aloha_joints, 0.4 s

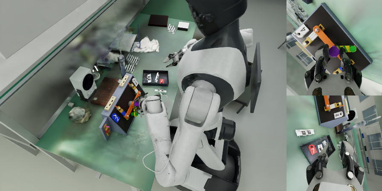R joints -151 -40 127 -122 -112 -15 -39, 273 -282 201, 60 73 -34, 62 -15 77, 36. L joints 82 -46 -47 -131 150 -53 -14, 326 89 135, 55 -40 -73, -43 62 -66, 32. Camera 48 628 995, 26 -56 -79, -91 -41 0
[1.433, -0.811, -0.813, -2.279, 2.621, -0.924, -0.237, 0.27, -2.640, -0.701, 2.219, -2.121, -1.953, -0.268, -0.678, 0.30]

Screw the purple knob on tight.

[1.436, -0.814, -0.812, -2.277, 2.625, -0.923, -0.245, 0.51, -2.640, -0.701, 2.219, -2.121, -1.953, -0.268, -0.678, 0.30]
